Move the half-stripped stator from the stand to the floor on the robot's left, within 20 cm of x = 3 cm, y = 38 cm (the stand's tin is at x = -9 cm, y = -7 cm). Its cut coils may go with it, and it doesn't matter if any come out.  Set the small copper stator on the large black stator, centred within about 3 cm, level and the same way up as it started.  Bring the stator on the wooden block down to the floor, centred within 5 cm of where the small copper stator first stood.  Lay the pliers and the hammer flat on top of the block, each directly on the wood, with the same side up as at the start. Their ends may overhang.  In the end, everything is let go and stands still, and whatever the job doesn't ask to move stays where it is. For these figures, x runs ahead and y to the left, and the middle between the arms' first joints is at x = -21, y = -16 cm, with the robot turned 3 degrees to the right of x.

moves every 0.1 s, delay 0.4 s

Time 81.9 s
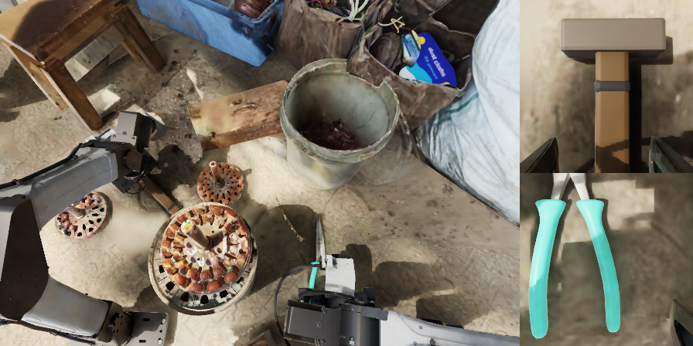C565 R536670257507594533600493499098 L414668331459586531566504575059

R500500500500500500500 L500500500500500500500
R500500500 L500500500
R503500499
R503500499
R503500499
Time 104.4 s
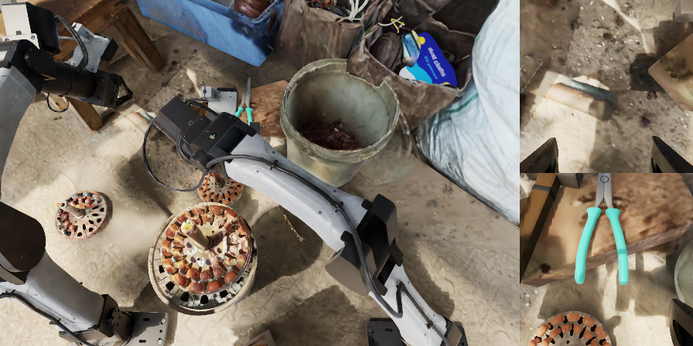C565 R482635340507573568600496495097 L419625361519583552594499467059

R500502498
R500502499
hold
hold
hold
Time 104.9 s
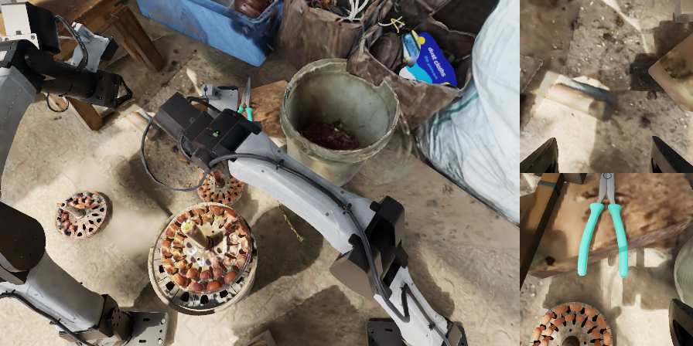C565 R482633338504574567600498497097 L419625361519583552594499467059

hold
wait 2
R500503500
R500503500
R500503500
R500503500
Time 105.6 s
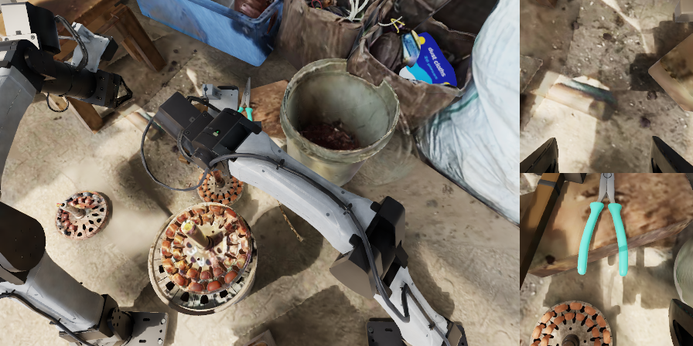C565 R482632338504575566600498497097 L419625361519583552594499467059

R500503500
R500503500
R500503500
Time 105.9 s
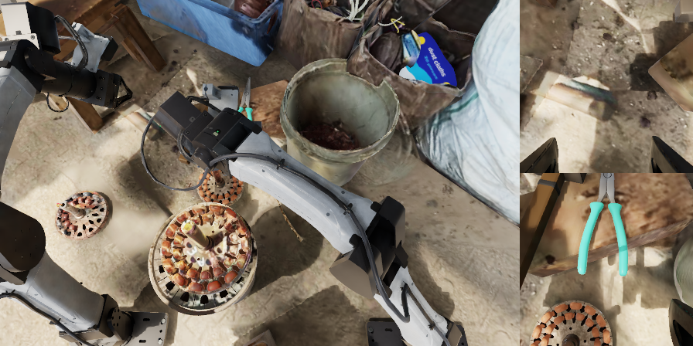C565 R482632338504575566600498497097 L419625361519583552594499467059

done
